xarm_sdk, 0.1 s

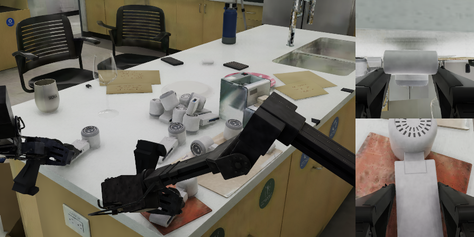R 437 36 26, 60 -59 -54, -65 -75 9, 46. L 694 305 31, 72 -44 -54, 54 84 3, 44. Camera -285 107 577, 90 -10 -42, -11 -99 0
right.set_servo_cartesian([436.8, 36.5, 26.0, 170.1, -56.8, -32.5])
right.set_gripper_position(617)
left.set_servo_cartesian([693.8, 305.1, 31.4, 176.8, 57.6, 144.8])
left.set_gripper_position(596)

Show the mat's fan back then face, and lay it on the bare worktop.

right.set_servo_cartesian([434.7, 38.5, 12.9, 170.5, -56.1, -32.6])
right.set_gripper_position(850)
left.set_servo_cartesian([692.8, 305.1, 26.5, 176.8, 57.0, 145.3])
left.set_gripper_position(786)
